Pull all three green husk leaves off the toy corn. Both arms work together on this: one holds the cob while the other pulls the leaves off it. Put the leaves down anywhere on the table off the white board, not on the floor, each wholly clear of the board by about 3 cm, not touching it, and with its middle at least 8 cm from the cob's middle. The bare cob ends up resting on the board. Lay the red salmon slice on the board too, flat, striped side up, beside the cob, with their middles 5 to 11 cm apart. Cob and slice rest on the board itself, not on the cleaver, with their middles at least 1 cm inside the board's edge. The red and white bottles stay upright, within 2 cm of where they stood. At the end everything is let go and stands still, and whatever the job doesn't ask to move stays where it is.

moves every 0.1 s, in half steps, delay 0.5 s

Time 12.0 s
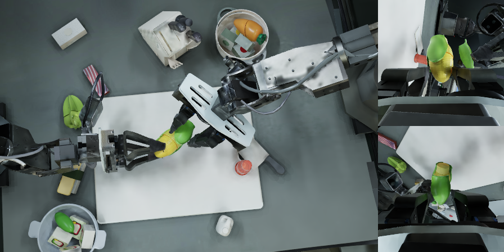C579 R496677280449584481425468558032 L487686278597517515486597482030

R636558507520492458500 L504492501572510534490
R637558505520490460500 L505492495574512535490
R622564505517492464500 L505492493572512536490
R614570506515494468500 L505492493572512536490
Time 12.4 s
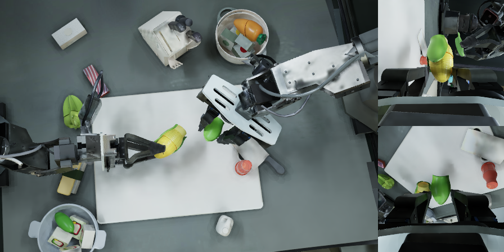C579 R515684282467594488419479554032 L486687278596524516475597504030

R594572505512494475500 L507490493572510534490
R580574503509494481500 L507488493570510534490
R558568502508496487500 L507490493570510534490
R546566502506496489500 L507490495570508532490
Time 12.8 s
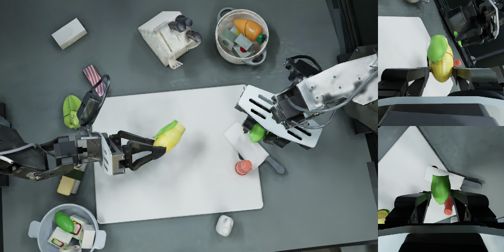C579 R539693283490599497413493549032 L485686280590536524456573552030

R530554502505496491500 L507496497561506527490
R518542501503498492500 L507496495551506523490
R514528500503498494500 L507496495529502512490
R512520500503498494500 L507494493510500503490
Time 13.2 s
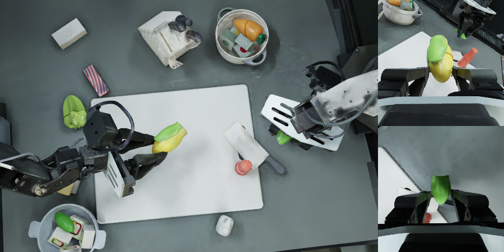C579 R551702284500600501412499548032 L486684279584542535450533580030

R512514502503498494514 L507496493
R512514500503498494512 L509496493
R512512500503498494507 L509496491
R512512500503498494500 L509494493
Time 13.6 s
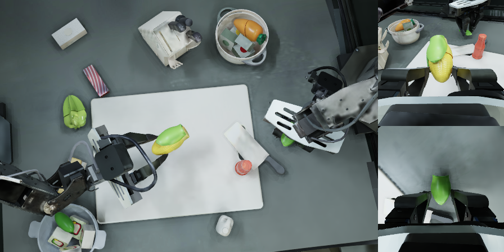C579 R554709284502600502412501547032 L486683279578541547453489588030

R508508499 L507496495
R506506501 L503498496
R502502500 L502498498
L503498496
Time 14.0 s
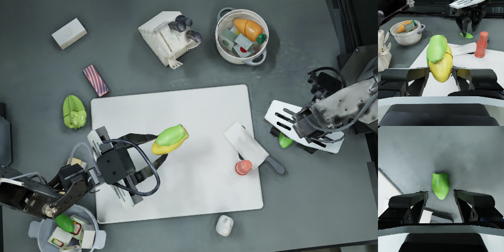C579 R555710285503600503412501547043 L486683279578541548452489587030

hold
hold
hold
hold
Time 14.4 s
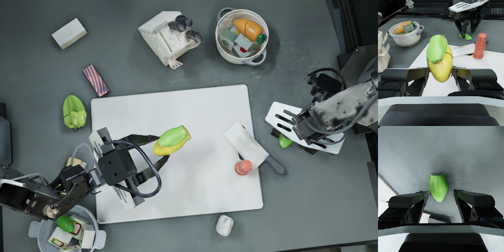C579 R556711284504600503411502546043 L487682278578541547453489587030

hold
R498482500
R496464499
R474434496495508503500
R452414493491512505500
R422406493485520508500
R398402496480528509500
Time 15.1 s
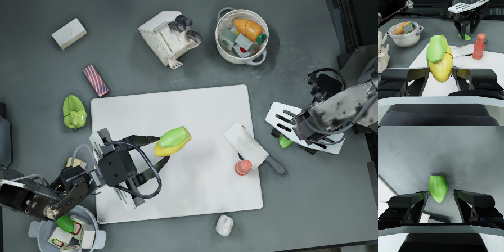C579 R556711285505600504411502546043 L487682278578541547453489587030

R375406497478536513500
R365414499476540513500
R359422498474542512500
R357426500472544512500
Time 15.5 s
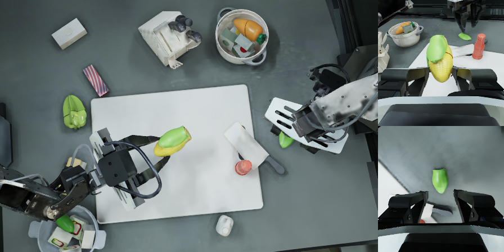C579 R551700283506600500415505552043 L487682278578541547453489587030

R355424500472544514500
R356424502472544514500
R366438501476540513500
R377448499478536513500
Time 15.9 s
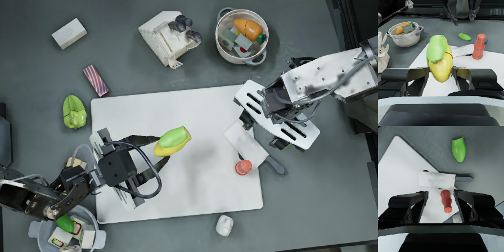C579 R533687282499599488426507567043 L487682278578541547453489587030

R404474494484524512500
R422494493488516510500
R443508492495508507500
R457514492497506508500
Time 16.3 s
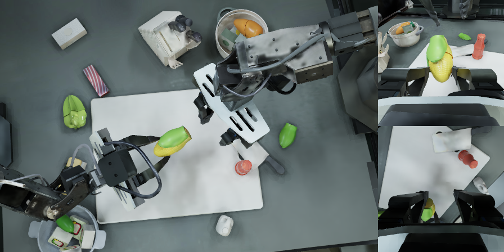C579 R506676281488596473448517583043 L487682278578541547453489587030

R469510492497504508500
R475506492497502508500
R483500490497500506500
R487500490
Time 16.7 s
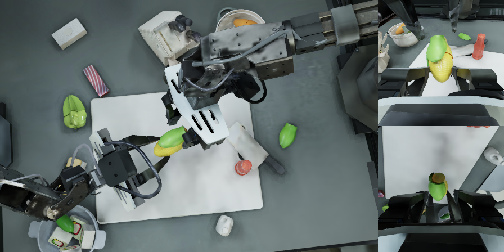C579 R493678279483593469456521587043 L487682278578541547453489587030

R489494494
R490486497499500506500
R490482499499500506500
R492482501499500506500
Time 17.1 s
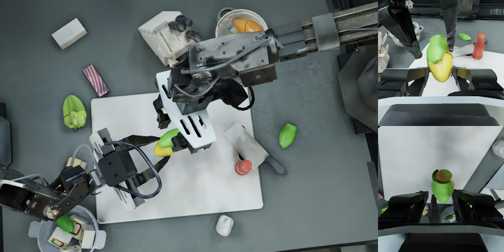C579 R490683278482593468458522588043 L487682278578541547453489587030

R492482499499500506500
R490480499499500506500
R492482499499500506500
R492482501499500506500
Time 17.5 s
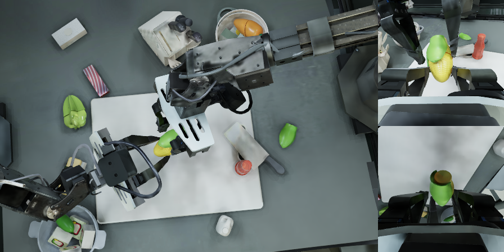C579 R490684277482593468458522588043 L487682278578541547453489587030

R496484501
R496488501
R496490501
R500494500
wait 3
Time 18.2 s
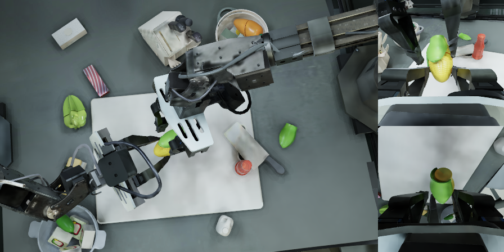C579 R489683277481593468458522588043 L487682278578541547453489587030

hold
hold
hold
R500500500500500500494
